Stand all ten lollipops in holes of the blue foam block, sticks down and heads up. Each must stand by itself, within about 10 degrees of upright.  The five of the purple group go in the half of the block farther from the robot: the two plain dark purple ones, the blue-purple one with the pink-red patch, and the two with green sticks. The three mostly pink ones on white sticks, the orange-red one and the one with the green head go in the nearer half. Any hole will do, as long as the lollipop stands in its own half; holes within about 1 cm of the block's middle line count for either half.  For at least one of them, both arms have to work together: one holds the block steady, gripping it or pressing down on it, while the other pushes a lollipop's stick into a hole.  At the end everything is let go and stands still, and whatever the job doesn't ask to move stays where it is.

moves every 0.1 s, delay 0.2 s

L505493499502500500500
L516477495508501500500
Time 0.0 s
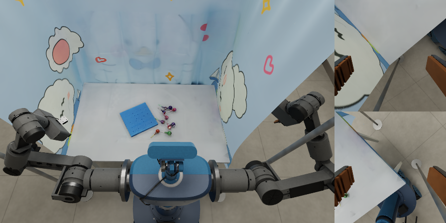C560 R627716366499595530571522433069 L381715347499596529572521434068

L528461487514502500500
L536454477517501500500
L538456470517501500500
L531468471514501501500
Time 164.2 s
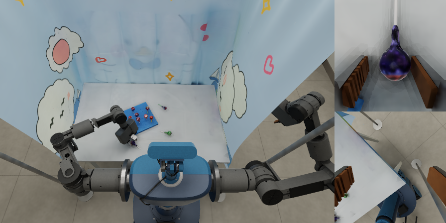C560 R627716366499595530571522433069 L448806367525593475443493418039

L501499499492503484500
L501499498492503484500
L501499498491502485500
L501499499491503484500
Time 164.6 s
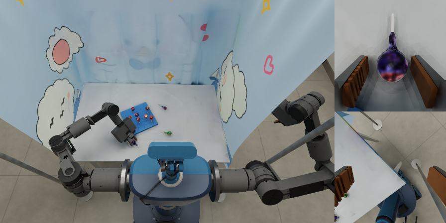C560 R627716366499595530571522433069 L449806367545581462438497422039

L501500500494502491500
hold
hold
hold
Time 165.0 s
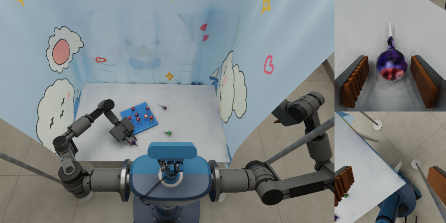C560 R627716366499595530571522433069 L449806367556568453435500424039

hold
L500500498499502498500
L500500497498504497500
L500500498498502498500
L501501499
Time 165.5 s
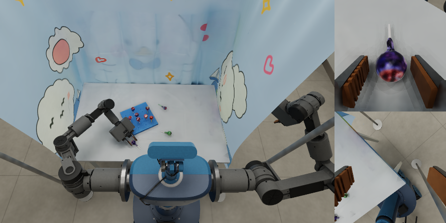C560 R627716366499595530571522433069 L449805367556567451434501425039

L500501500500500500471
L500500500500500500471
L500500500500500500485
L500500500500500500485
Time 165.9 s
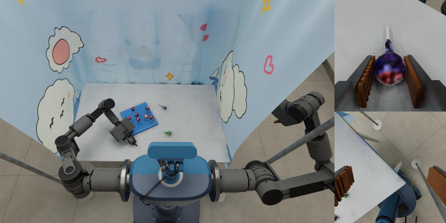C560 R627716366499595530571522433069 L449806366556565449433500426026

L500500500500500500485
L500496501
L499491502
L499481501
L500472500
L500470500
L499469501
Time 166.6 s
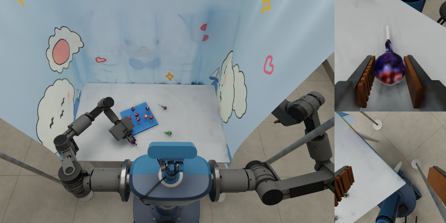C560 R627716366499595530571522433069 L449800366556565449433500426025

L499483501
L500496500
hold
hold
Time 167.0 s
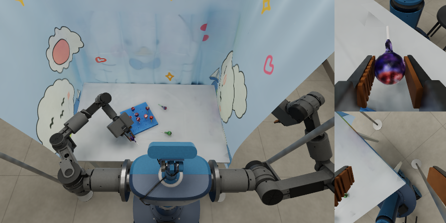C560 R627716366499595530571522433069 L449790366556565449433501426025

hold
L500487500
L500475500
L500471501
L500471500
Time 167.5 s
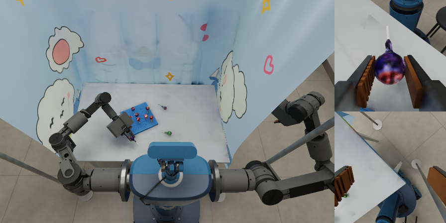C560 R627716366499595530571522433069 L449787366556565449433500426025

L500483500
L500496500
hold
hold
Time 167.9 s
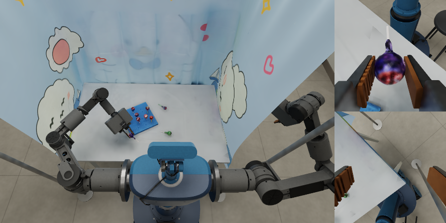C560 R627716366499595530571522433069 L449778366556565449433501426025

L500501503501501501490
L499504510505503504490
L500506520510505508490
L500507530513506511490
L501505538517508514490
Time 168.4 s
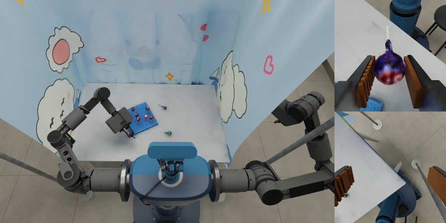C560 R627716366499595530571522433069 L449779369552570451431501428025

L501501544520509516490
L502494550522510518490
L504486552523509519490
L506478552523508519490
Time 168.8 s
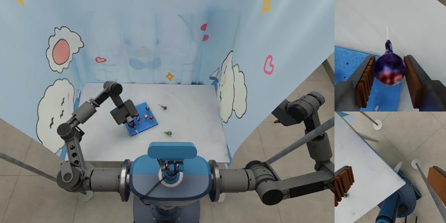C560 R627716366499595530571522433069 L449781387529590468422503437025

L507471549523508519490
L508467543522507518490
L509465536519506515490
L509467527516505512490
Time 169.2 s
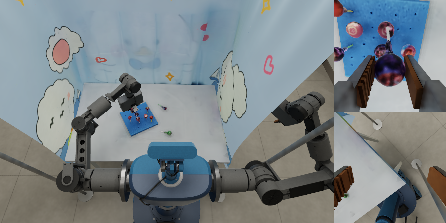C560 R627716366499595530571522433069 L450771408500600500415500447025

L506475518512503510490
L504484511507502506490
L502494504503501502490
hold
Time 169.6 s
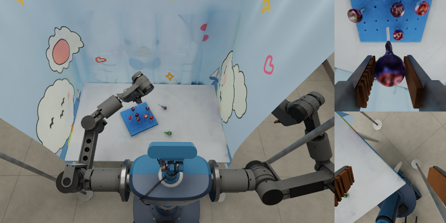C560 R627716366499595530571522433069 L453759419484596521412496452025

hold
hold
hold
L500507503
